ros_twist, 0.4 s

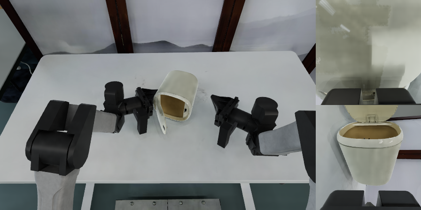R 514 -160 75, 63 76 -16, 15 9 98, 0. L 562 48 54, 40 -90 -17, -17 11 -98, 0. Camera 61 23 644, 59 3 -80, 1 -100 -2

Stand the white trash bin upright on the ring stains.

right_twist: {linear: {x: -0.001, y: 0.000, z: 0.000}, angular: {x: 0.00, y: 0.00, z: 0.00}}
right_gripper: {position: 0.000}
left_twist: {linear: {x: -0.001, y: -0.001, z: 0.000}, angular: {x: 0.00, y: 0.00, z: 0.01}}
left_gripper: {position: 0.000}
